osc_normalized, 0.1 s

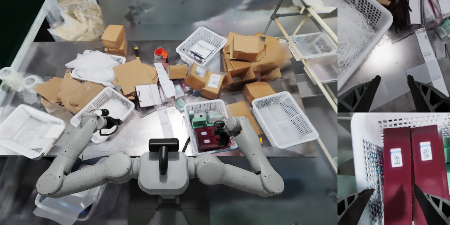R 239 -328 163, -1 24 -97, 100 4 0, 67. L 331 310 241, 39 -32 -86, -6 -94 32, 46. Camera -160 -40 1326, 46 2 -89, 0 -100 -2

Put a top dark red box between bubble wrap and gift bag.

[0.010, -0.048, -0.018, 0.000, 0.000, 0.000, -0.58, 0.000, 0.000, 0.000, 0.000, 0.000, 0.000, -0.13]
